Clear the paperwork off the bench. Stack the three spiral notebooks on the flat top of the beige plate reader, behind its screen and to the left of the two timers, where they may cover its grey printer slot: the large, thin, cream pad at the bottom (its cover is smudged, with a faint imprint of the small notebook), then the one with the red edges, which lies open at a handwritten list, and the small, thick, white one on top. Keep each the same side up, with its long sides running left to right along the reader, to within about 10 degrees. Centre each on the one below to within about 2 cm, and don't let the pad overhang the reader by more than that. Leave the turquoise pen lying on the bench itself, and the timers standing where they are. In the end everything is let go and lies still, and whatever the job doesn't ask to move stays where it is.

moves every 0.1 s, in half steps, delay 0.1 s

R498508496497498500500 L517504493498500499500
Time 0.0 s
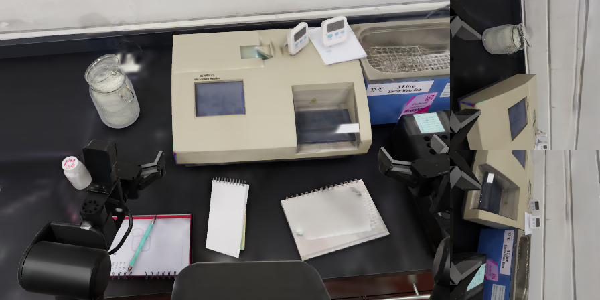C557 R585665368475524594597500526107e578697254 L449672370516529594599499483107e435700254

R494514492492494501500 L533506486497500497500
R492522488489492501495 L555510479494502495492
R495520488489492501495 L565512477492502493492e518502495
R495522488489494501500e530490489 L562510477494502495493e509502492
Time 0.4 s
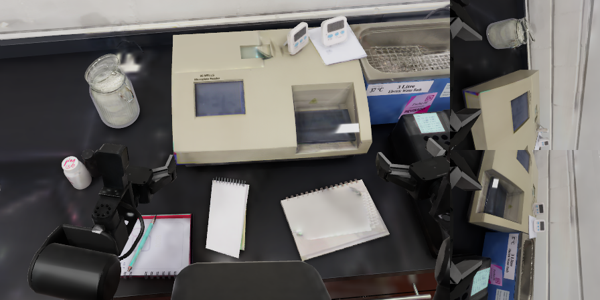C557 R583668365470530590595503531104e581696254 L459674366518532593598495483101e439700253

R496522489490494499494e532490488 L558512476495502496492
R499524489489494498500 L568512474494502495494
R495524488487494499500 L572512472492502493495
R493524486487492499495 L570512474492502493492e522500490
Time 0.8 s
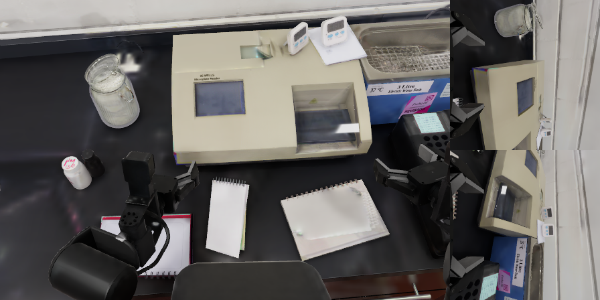C557 R582673363466537586594505535098e586694252 L471676361519535592598492483093e444701251

R491524486489492501500 L570514474492502493493e515500489
R492526488489492501500 L568514474494502495495
R489526488487492502495e527488494 L572514472492504493493
R491526486486492501500 L572514472492504493494
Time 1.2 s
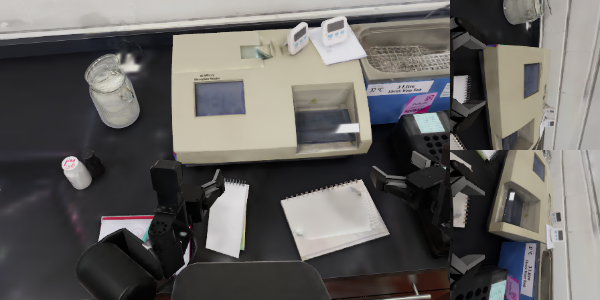C557 R579677361460543581591509541094e590693252 L485679356521539590598487483085e449701249

R498524487487494499500 L569514475492502493495
R495524488487492499495 L572516472492502493492
R491526486487492499500 L572514472492502493493
R491526486489492501500 L573514471492504493495
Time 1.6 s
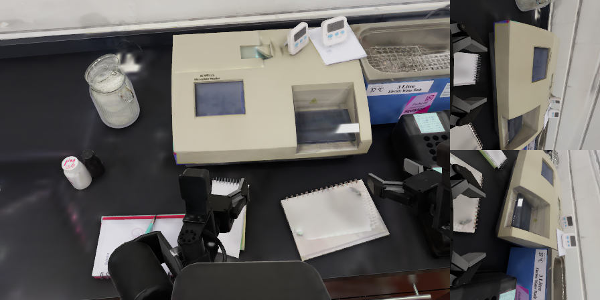C557 R578682358457550575589512544088e595690251 L498681351523542588597481484075e451701248

R491528486489492501495 L570514474494504495493
R493530486487492499500 L570514474494502495494
R491528486487492499500 L572514472492502493500
R491530486489492501500 L570518474492504493494e499500513
